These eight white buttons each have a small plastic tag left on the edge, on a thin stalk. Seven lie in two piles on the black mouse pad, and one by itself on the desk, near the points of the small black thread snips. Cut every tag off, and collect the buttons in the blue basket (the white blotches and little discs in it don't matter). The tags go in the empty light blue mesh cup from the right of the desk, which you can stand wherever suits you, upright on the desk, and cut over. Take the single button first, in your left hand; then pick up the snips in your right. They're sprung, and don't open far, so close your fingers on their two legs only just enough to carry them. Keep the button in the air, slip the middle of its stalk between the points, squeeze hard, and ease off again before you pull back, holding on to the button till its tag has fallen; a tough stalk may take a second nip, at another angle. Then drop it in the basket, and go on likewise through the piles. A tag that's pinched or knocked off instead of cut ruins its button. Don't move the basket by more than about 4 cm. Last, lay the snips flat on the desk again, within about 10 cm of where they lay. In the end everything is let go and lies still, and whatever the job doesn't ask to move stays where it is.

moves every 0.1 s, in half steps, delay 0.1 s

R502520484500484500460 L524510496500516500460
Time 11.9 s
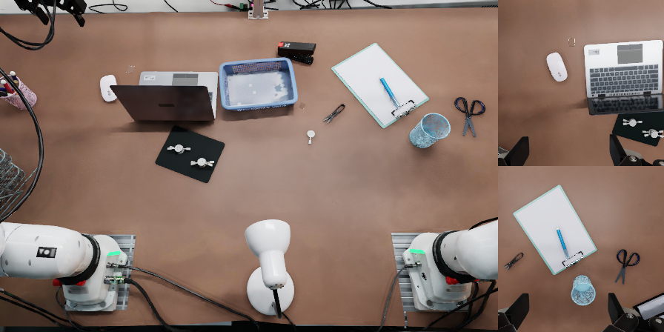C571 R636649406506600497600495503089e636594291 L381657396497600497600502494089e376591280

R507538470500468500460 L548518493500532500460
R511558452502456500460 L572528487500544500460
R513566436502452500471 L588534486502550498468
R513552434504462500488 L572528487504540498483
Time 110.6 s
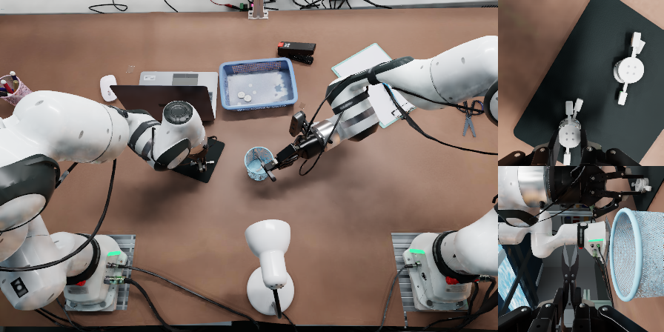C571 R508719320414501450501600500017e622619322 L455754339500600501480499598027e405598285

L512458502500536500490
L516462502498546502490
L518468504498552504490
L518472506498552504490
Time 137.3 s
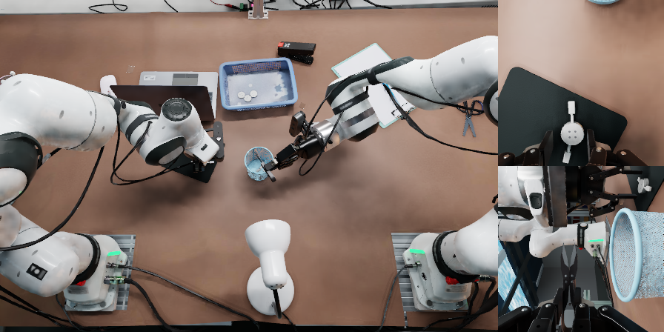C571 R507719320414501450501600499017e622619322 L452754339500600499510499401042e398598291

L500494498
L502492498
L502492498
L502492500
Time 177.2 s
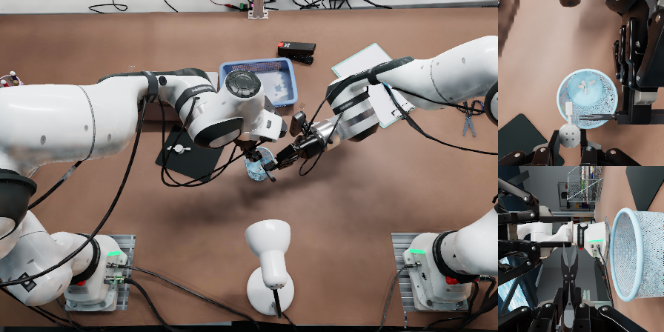C571 R507719320413501450501600500017e622619322 L493720334499600499552500415027e403596281

hold
L504500496
L506500492
L508500490
L508502490
L508502490
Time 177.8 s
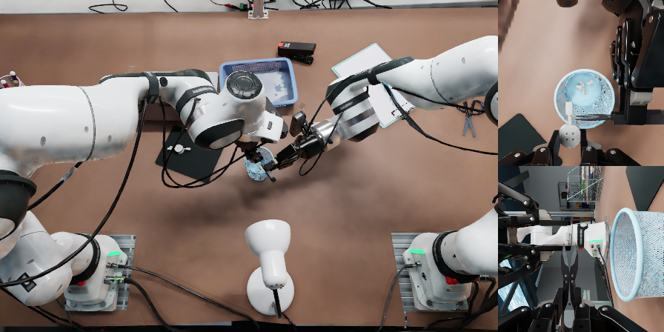C571 R507719320413501450501600500017e622619322 L493720332499600499552500415027e403596281

L508502490
L508502490
L508502490
L506502494
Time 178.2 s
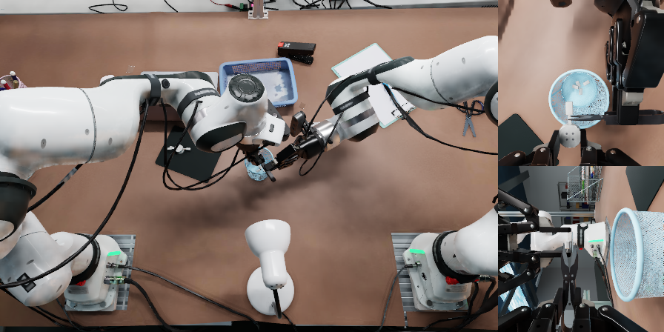C571 R507719320413501450501600500017e622619322 L494720331499600499552499415027e403596281

L502502498
hold
hold
hold
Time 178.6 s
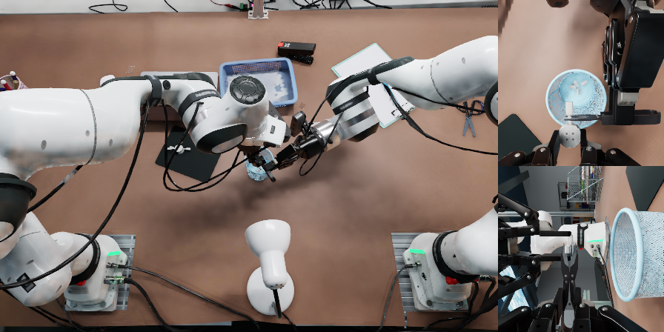C571 R507719320413501450501600500017e622619322 L495720330500600499552499415027e403596281

hold
hold
hold
R500500500500500500492
R500500500500500500492
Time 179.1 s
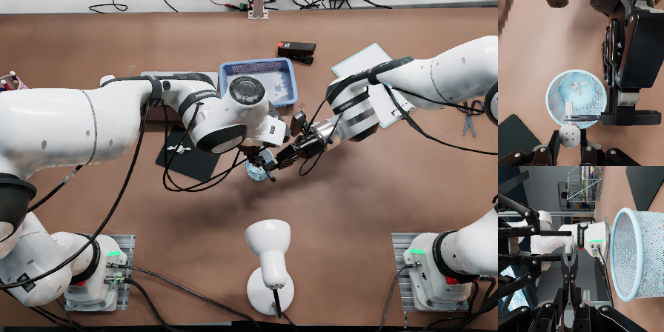C571 R507719320413501450501600500017e622619322 L495720330500600499552500415027e403596281

R500500500500500500492
R500502500500500500495
R500502502500500500495
R500502502500500500495
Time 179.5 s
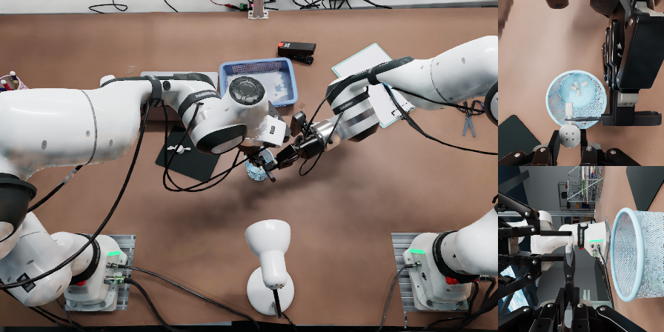C571 R507719320413501450501600500014e622619322 L495720330500600500552500415027e403596281

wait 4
L502500500
L504500500
L506500500
L508500502
L508500502
L508500502
L508500502
L508500502
L508500502
L508500502
R502500500500498500514 L508500502
L508500502
L506502500
R500500498500500500491 L504504500
